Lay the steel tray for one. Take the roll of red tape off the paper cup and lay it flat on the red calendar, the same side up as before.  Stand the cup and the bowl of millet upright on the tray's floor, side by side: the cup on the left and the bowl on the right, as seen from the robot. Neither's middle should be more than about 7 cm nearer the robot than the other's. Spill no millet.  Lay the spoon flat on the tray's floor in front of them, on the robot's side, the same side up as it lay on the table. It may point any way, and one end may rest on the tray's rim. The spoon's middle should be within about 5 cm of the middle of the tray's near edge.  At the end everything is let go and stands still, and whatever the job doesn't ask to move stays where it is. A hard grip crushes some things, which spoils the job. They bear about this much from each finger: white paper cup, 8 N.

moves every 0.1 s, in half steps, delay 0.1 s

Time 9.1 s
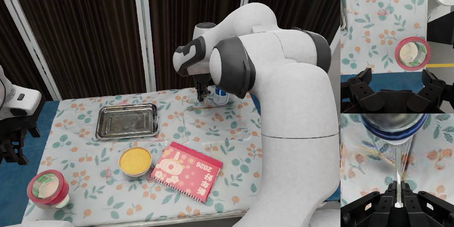C546 R527690457499600500531500405007e542572352 L398643359500600500500500400085e425543247

R382500446500510498493
R351500428500516496493
R334496416500520496493
R333494412500522496493
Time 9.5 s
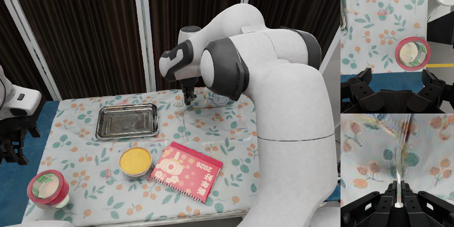C546 R509691451498600500529500404007e536570350 L398643359500600500500500400085e425543247

R337492412500524496493
R344494415500524496493
R348496419500526496493
R352502424500524496493
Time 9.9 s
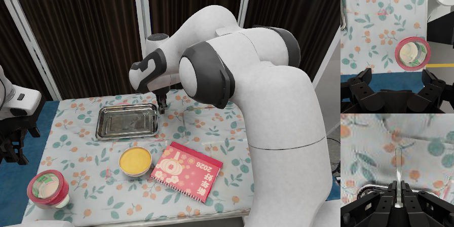C546 R482690439498600499520500402007e525568346 L398643359500600500500500400085e425543247

R354506426502524496493
R371518437502520496493
R388528449502518496493
R418538467502514496493
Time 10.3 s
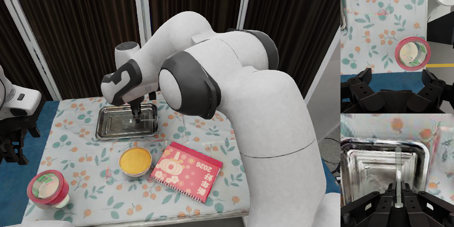C546 R459690426498600499512499401007e517568342 L398643359500600500500500400085e425543247

R443548485502512496493
R466550501502510496493
R477548512502510496493
R487540517502508496493
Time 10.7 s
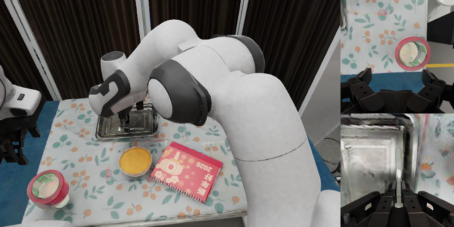C546 R450695420498600499509499400007e512570341 L398643359500600500500500400085e425543247

R489532517502508496493
R489522517504508496493
R491516515504506496493
R491512515504506496493
